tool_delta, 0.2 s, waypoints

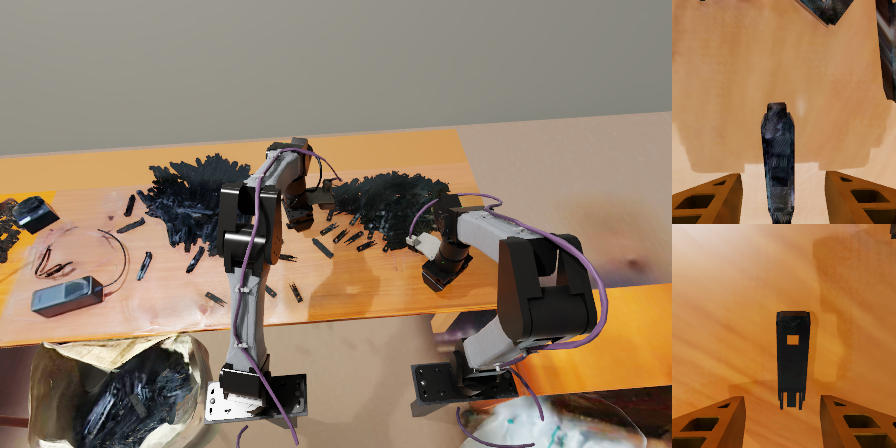R 238 808 362, 1 100 -4, 76 2 66, 34. L -111 804 536, 0 100 -2, 35 -2 -94, 38. Camera 826, -1 84 54, 100 2 0

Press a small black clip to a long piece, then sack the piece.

R507505500498503500499 L499500504501501500499
